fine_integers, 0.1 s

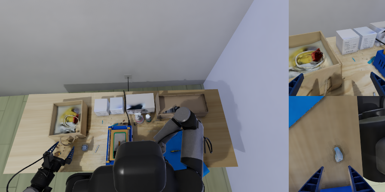R 143 -54 71, 0 1 -100, -99 17 0, 38. L 242 421 196, 91 -34 -25, -34 -94 3, 101. Camera 32 -46 1205, 45 -3 -89, -7 -100 -1
14314,-5377,7149,-20177,23959,94,3811,24160,42121,19606,22886,-3783,17551,10100

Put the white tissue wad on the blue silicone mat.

13890,-5260,4646,-20220,24038,73,3830,24160,42121,19606,22886,-3783,17551,10100
